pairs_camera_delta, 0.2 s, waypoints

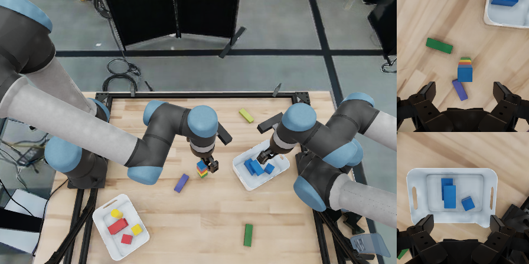R 267 85 917, 2 44 90, 87 -45 20, 85. L 13 93 897, 0 43 90, 59 73 -35, 85. Camera 1029, -1 -43 -90

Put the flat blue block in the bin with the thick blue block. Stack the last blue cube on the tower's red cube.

R: position x=+8 y=-9 z=-15 rotation rx=+0.1 ry=-0.5 rz=+0.2 grip=-1 | L: position x=+2 y=-6 z=-12 rotation rx=+0.0 ry=+0.1 rz=+0.0 grip=+1
